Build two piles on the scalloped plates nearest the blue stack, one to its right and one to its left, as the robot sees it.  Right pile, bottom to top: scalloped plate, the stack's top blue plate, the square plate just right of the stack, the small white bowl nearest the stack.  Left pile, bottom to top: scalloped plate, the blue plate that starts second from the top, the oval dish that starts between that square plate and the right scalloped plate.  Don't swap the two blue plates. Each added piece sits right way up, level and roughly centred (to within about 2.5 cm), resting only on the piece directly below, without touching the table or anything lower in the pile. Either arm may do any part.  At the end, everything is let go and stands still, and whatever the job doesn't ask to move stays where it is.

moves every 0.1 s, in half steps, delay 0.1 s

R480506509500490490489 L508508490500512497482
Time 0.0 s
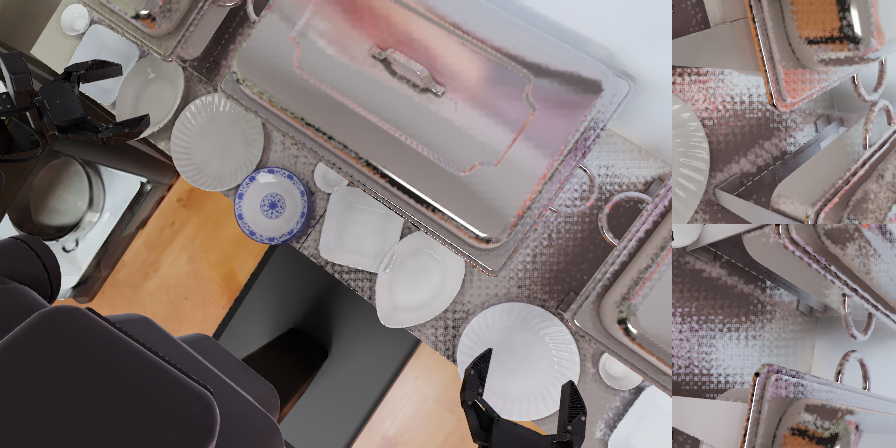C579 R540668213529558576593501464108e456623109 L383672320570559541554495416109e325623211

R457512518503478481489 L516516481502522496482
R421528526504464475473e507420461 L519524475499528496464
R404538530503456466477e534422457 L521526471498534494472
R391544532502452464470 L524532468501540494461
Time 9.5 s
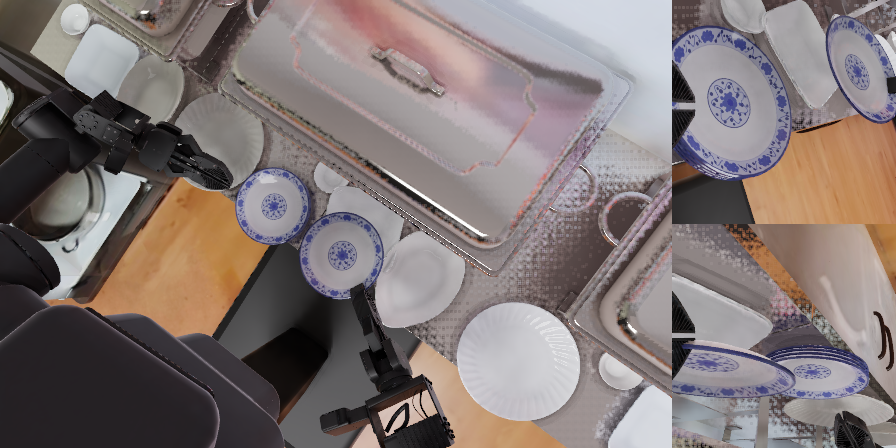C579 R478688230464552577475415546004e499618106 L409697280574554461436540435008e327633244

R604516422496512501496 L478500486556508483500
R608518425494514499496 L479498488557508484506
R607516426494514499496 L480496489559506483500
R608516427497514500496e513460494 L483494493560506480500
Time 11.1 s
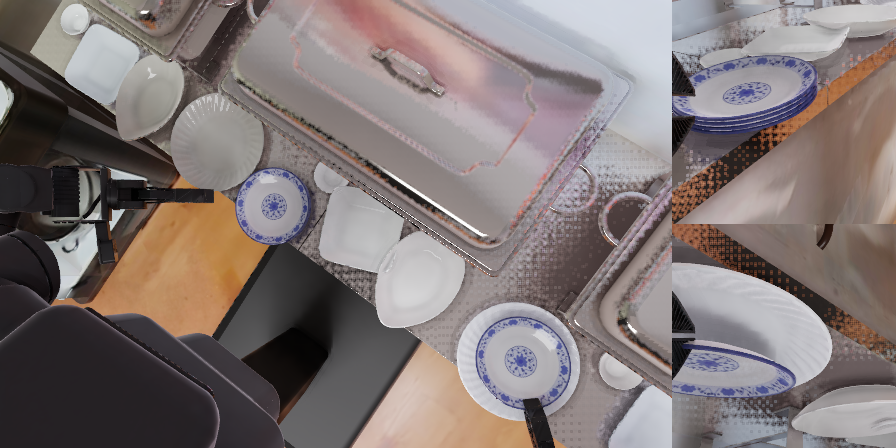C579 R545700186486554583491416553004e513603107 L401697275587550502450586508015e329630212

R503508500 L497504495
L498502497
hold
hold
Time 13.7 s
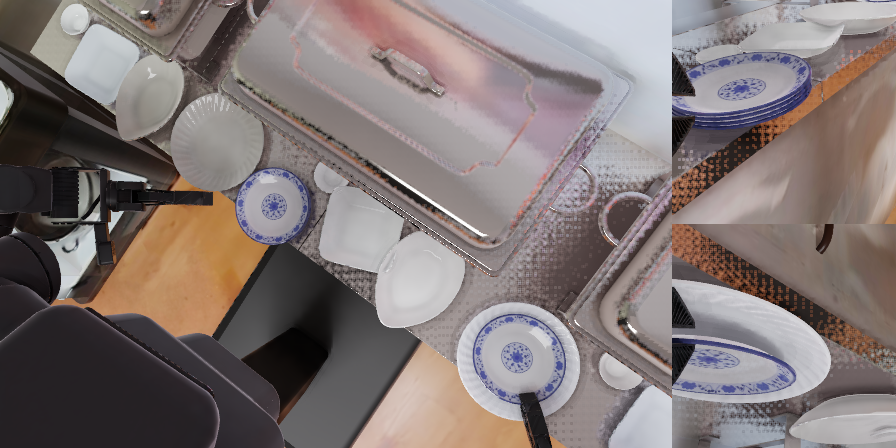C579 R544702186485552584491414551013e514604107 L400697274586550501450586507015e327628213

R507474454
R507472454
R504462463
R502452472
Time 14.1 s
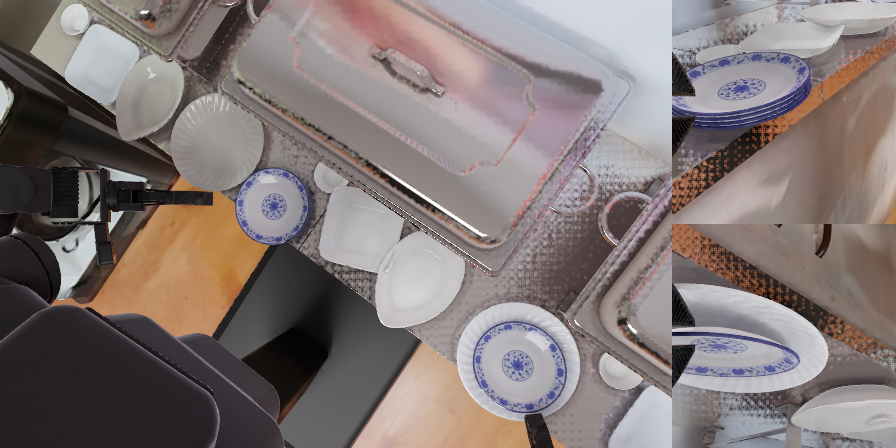C579 R546697179486552584491414551013e512601106 L400697274586550501450586507015e327628213

R485462496
R470476516497500502500
R437492546497500507500
R416502565497500507500
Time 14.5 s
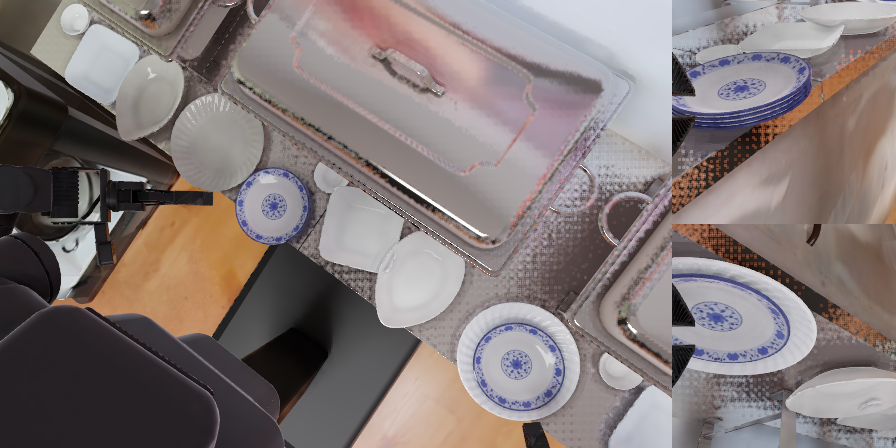C579 R542691180485553583492415552013e507597103 L400697274586550501450586507015e327628213

R398506581495500513495
R394506589491502518495
R389504592488500525495
R388504590488500528500e524508510
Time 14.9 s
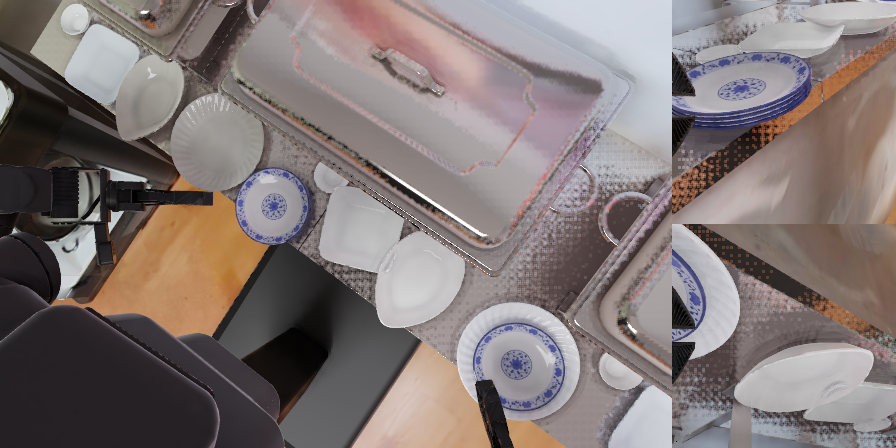C579 R522693196481557580502419558009e503598102 L400697274586550501450586507015e327628213

R389506592485498530500e543514519
R382508589482498534500
R383504591482500537500
R383504591481500540500
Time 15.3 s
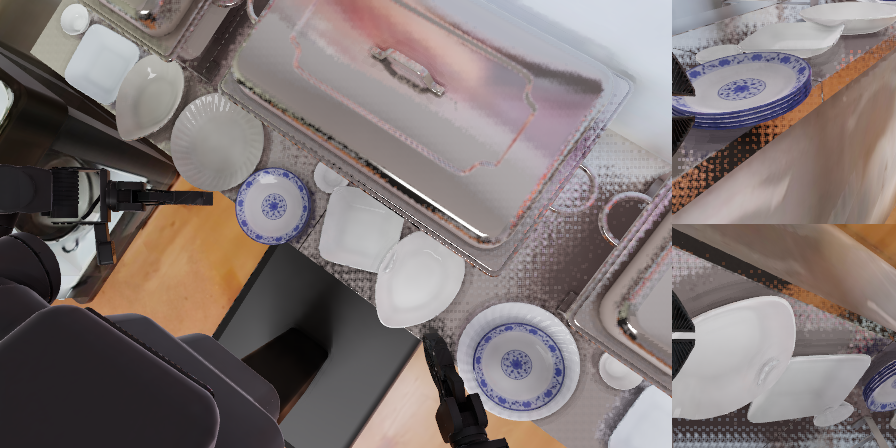C579 R501695215469561573521429568005e511603106 L400697274586550501450586507015e327628213

R384502593481498543494
R386502592478498542494
R389502592478498545500
R388498598478500549500
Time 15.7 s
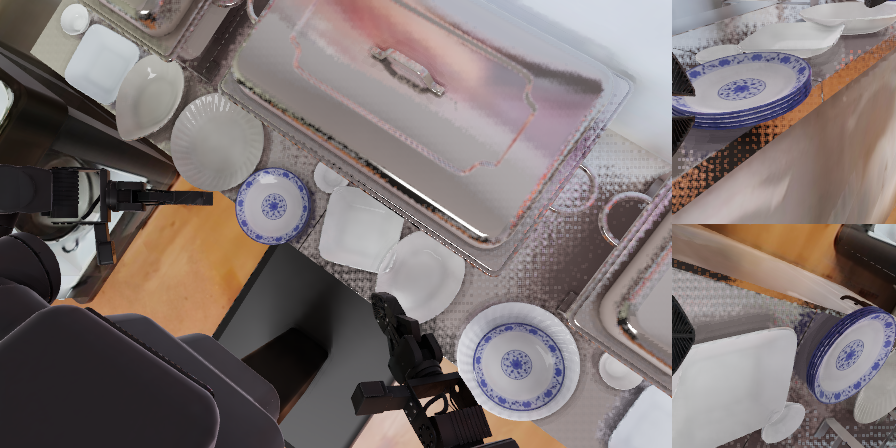C579 R478697232451561563541452578000e520617117 L400697274586550501450586507015e327628213

R399496600476502553500
R404492596476502556500
R422496581480502545500
R435500567484502536500
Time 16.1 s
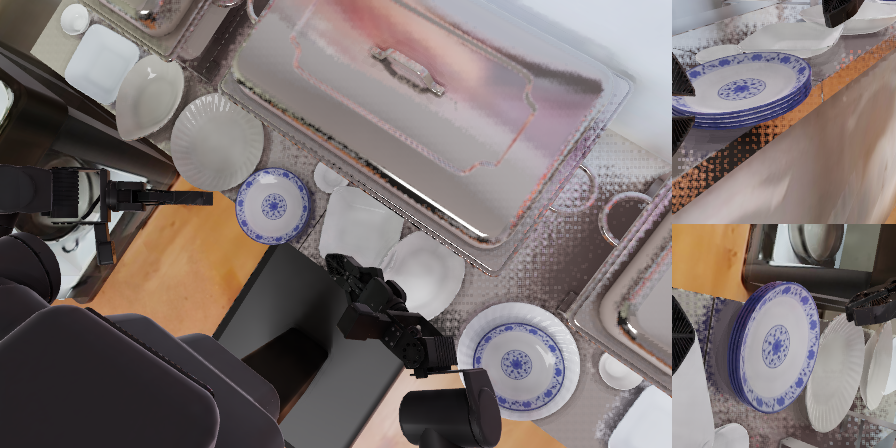C579 R458698249431549552554487583000e511642131 L400697274586550501450586507015e327628213

R450508547490502521500
R458512534495500511500
R467516523
R470516521
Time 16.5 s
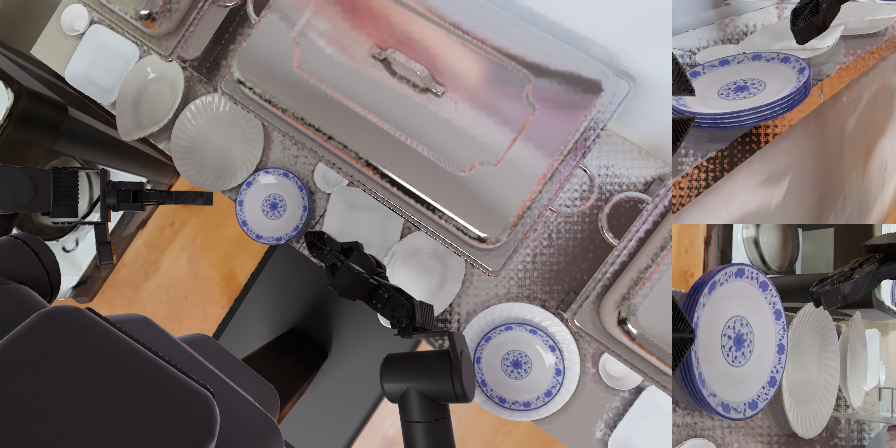C579 R448701258425543550555501583000e504652141 L400697274586550501450586507015e327628213

R482510510
R492502503
hold
hold
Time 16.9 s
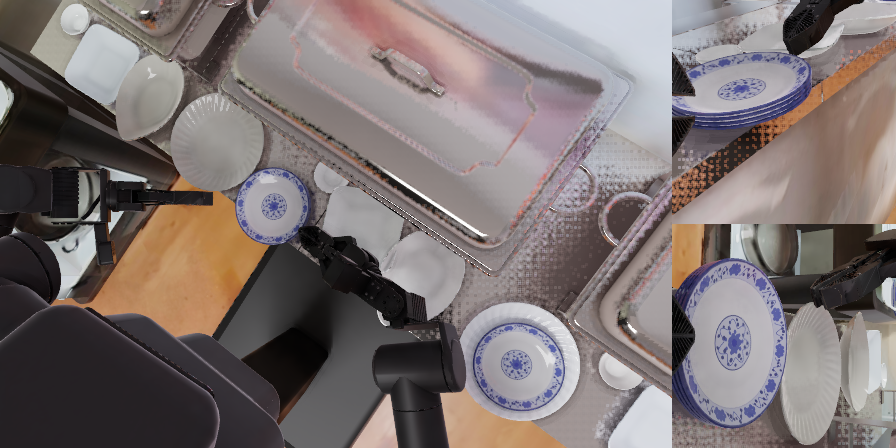C579 R446702260424543549555501583000e502653143 L400697274586550501450586507015e327628213

hold
R493496505
R491496508503500500500
R487498509
R487502509
R486502508
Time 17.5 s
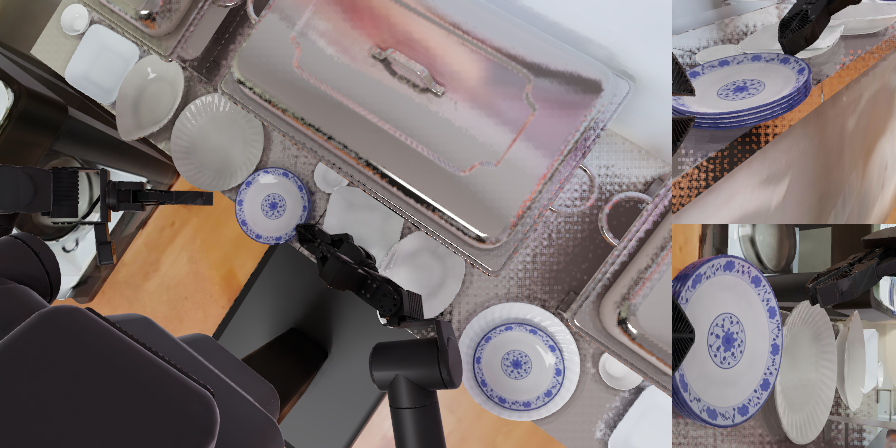C579 R444702261424542550555500583000e501654144 L400697274586550501450586507015e327628213

R486504508
R486506508
R486506508
R489506508
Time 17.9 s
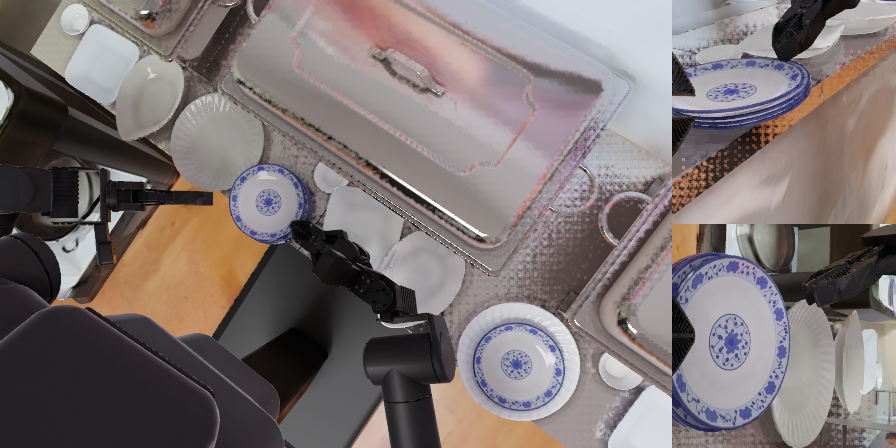C579 R441703263424542550555500583000e500655145 L400697274586550501450586507015e327628213

R489504508
R486504508
R486504508
R491504504
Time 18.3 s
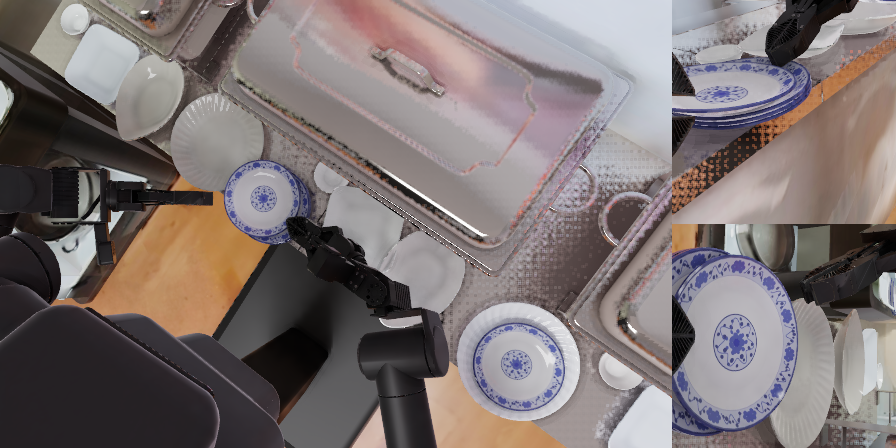C579 R439704264424542550555500583000e498656147 L400697274586550501450586507015e327628213

R497502502
hold
hold
L507506500504494502500
L514512500508488504500
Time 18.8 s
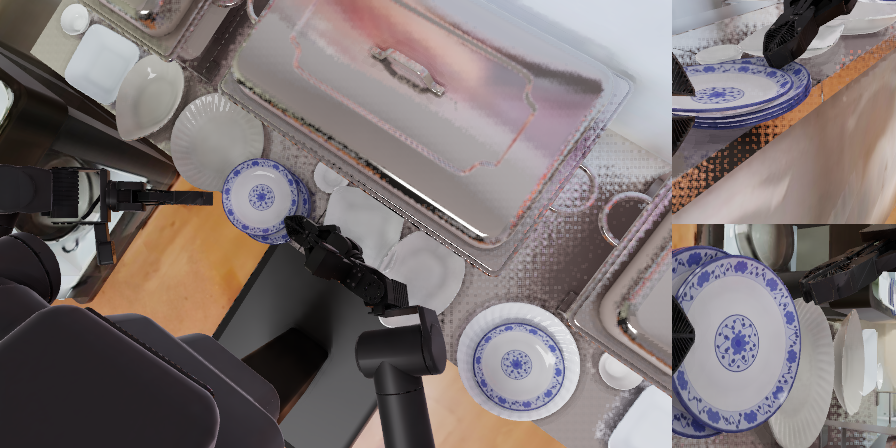C579 R438704265424542550555500583000e498657148 L401698274586551502449586507015e328628212

L519512496505490504500
L520510498e502494489
L518508502e493492505
L516510499
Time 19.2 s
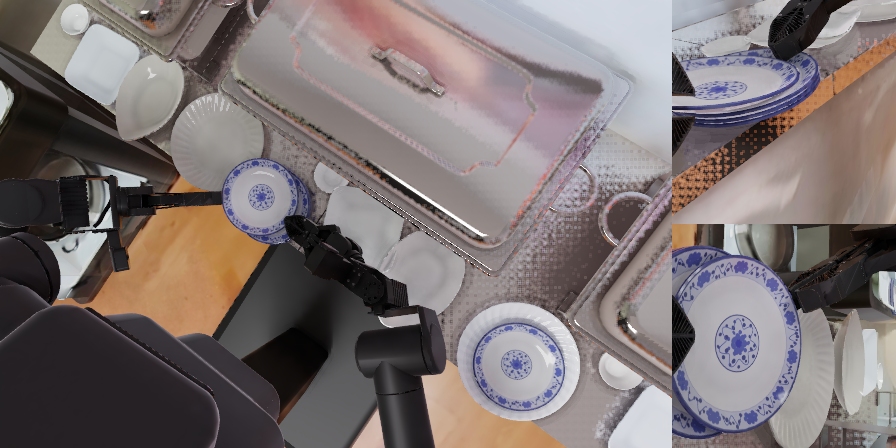C579 R438704265424542550555500583000e498657148 L404700275585553509447584507015e330628207

L516510499
L519508503
L512506504502498499493
L504502502502498499493e491490504
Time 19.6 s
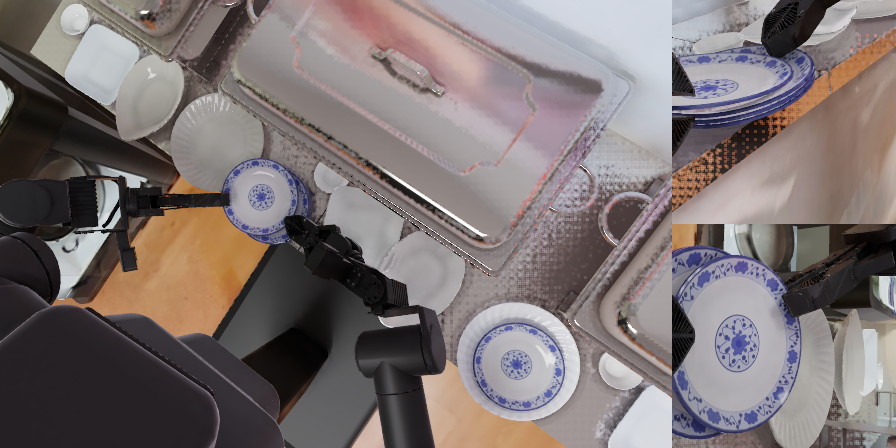C579 R438704265424542550555500583000e498657148 L407702274584553508446584507015e330629209

L501500502499498498486e486486508
L498502497497500500490
hold
hold
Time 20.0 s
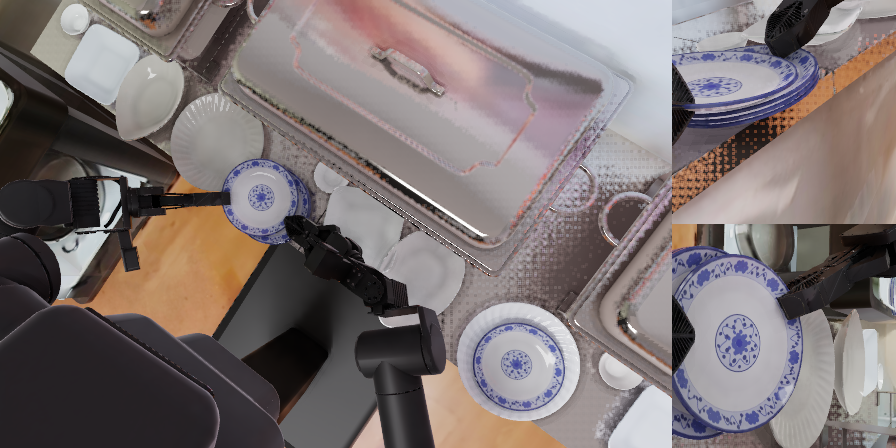C579 R438704265424542550555500583000e498657148 L407702275585553509447584507003e329628209

L492486499
L483472497
L482460498
L482456498
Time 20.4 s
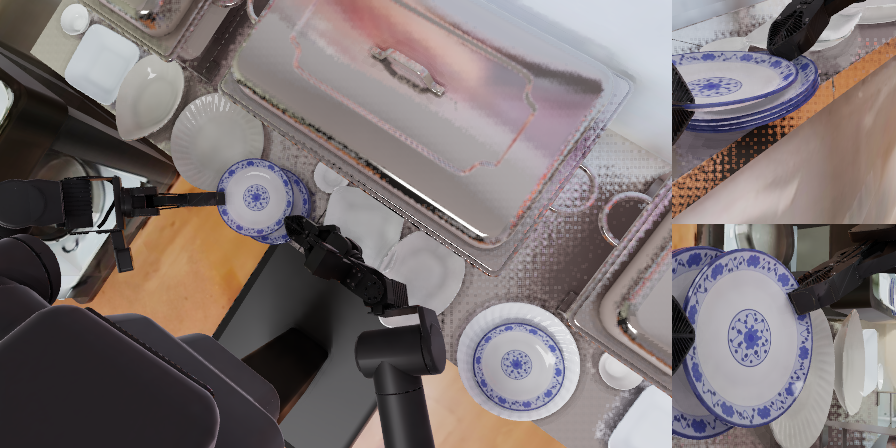C579 R438704265424542550555500583000e498657148 L405699274585552509447585506003e327625209

L486460498e482464498
L489468498e483466500
L494482499
L498494501
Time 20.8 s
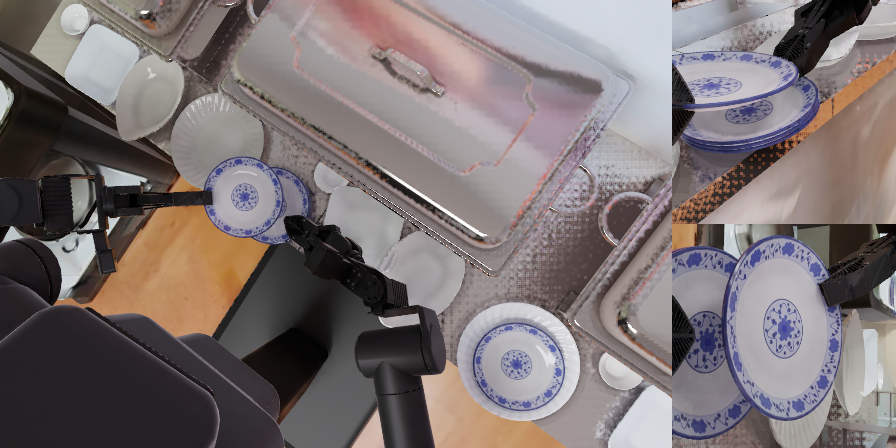C579 R438704265424542550555500583000e498657148 L403692274585553509447584506003e325620208

L501496502
L503496500
L503496500
L503496500
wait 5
R516486489 L486494522
R531472478 L473488541496498501498
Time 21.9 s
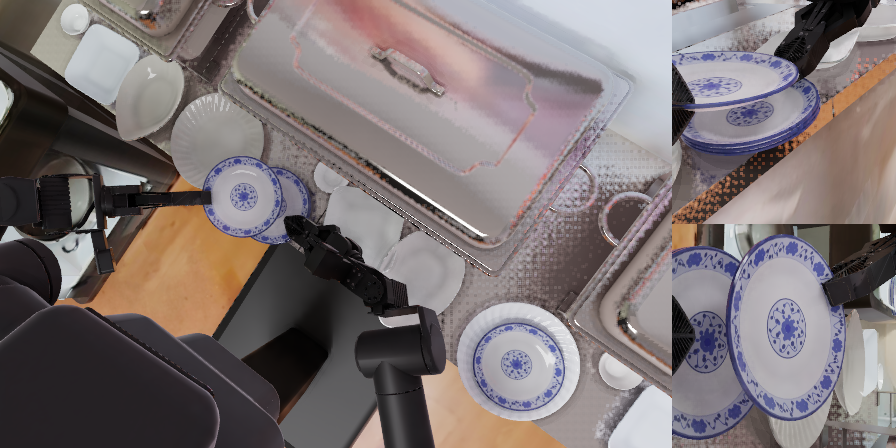C579 R439703265424542550555500583000e499656146 L402691275585552508447585506003e323619211

R549470466503498493514 L451504573492498503498
R557472460508494487506 L439522591491496504498
R579476445521484474506 L433530600491496504498
R597478433529476461500 L437532595488496501498e482494615
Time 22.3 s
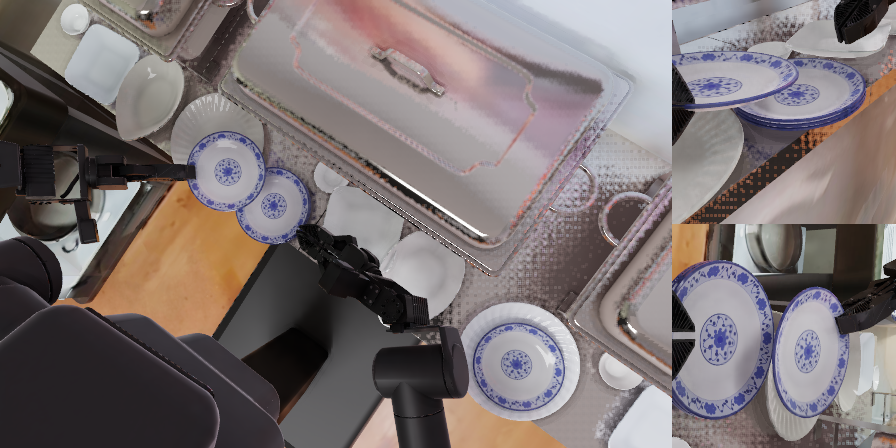C579 R450696257426544550550487586005e507649139 L391693291584554507445584499003e319619226

R611488425531474454505 L450530579490496502498
R611490425533472453500 L461526559492496503498
R613498424532472451506 L480526531
R613500424532474451500 L492530513
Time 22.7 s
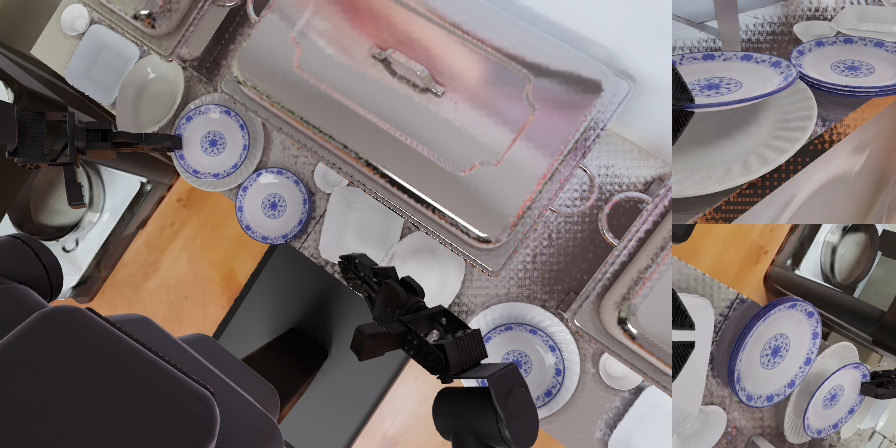C579 R473692243433556549522452585009e522632130 L382699303583556506445583493003e318619241

R613502421530474452506 L500518503
R612504419530472452505 L501504504
R610506421528472453500 L501500504
R606508421528474456500
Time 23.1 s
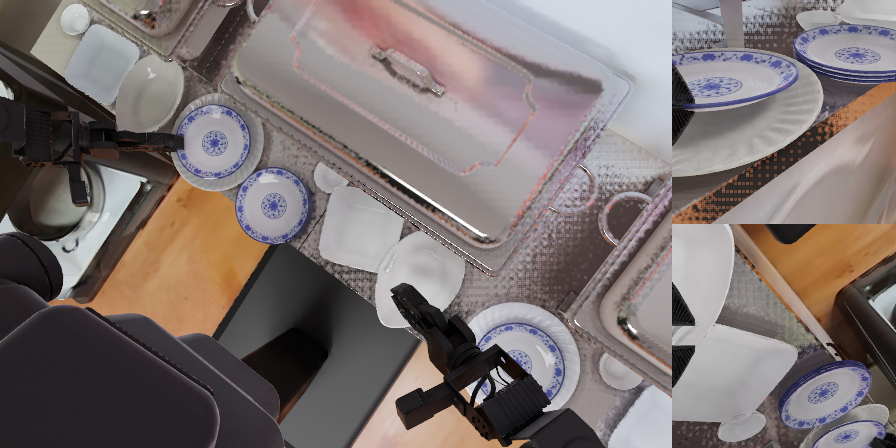C579 R493692230443564552490432573015e531615125 L382701303583556505445583493003e318619243

R591508434525478463500
R581506448522484468500
R553510471516490477500
R531516488510494486500
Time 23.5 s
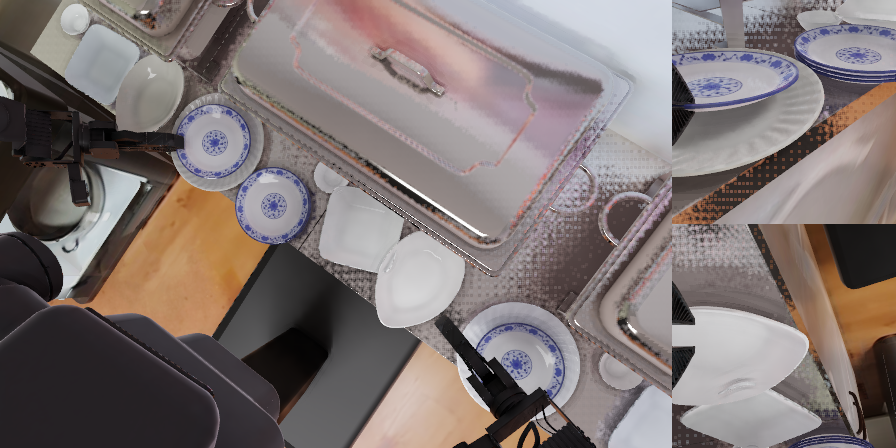C579 R511694218453568556459427555015e526611119 L382701303583555505445583493003e318619243

R504524502505496494500
R493528515
R490518510
R497504502
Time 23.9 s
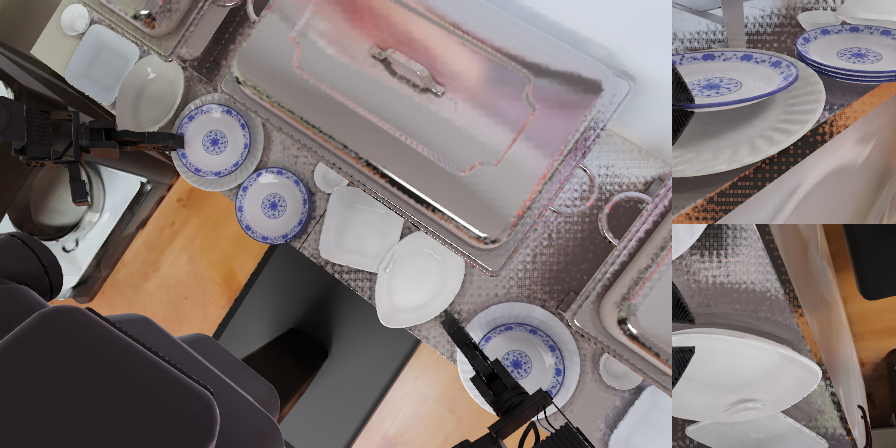C579 R511699219454568557457427553015e525613119 L382701304583555506445583493003e318620243

hold
hold
L498504501
L498506504
L498508504
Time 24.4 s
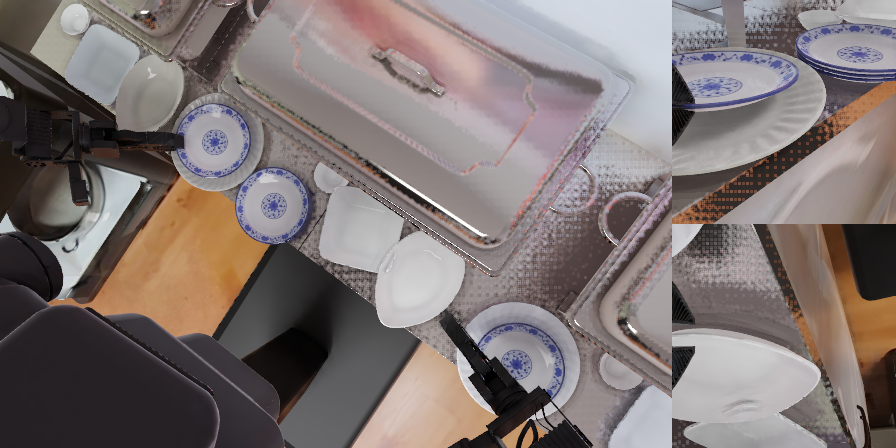C579 R511699219454568557457427553015e526613119 L382702304583555506445583493003e318620243

L500506503
L498506501
L498508501
L498510501
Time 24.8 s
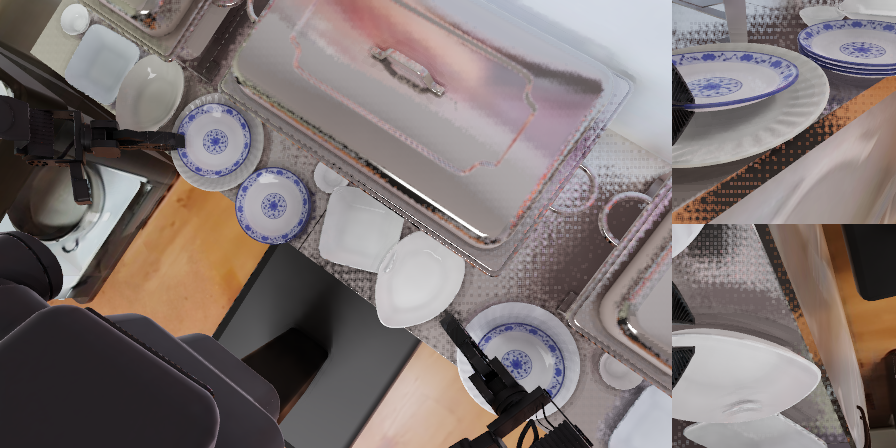C579 R511699219454568557457427553015e526613119 L382703304583555506445583493003e319620244

L500510500
L500510500
L500510500
L499512498
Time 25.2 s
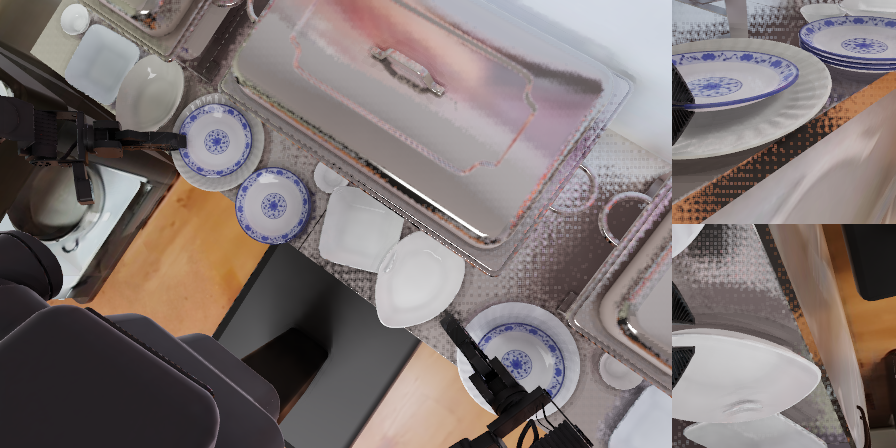C579 R511699219454568557456427553015e526613119 L382704305584555506446584493003e319621245

L500500500500500500498
L500500500
hold
hold
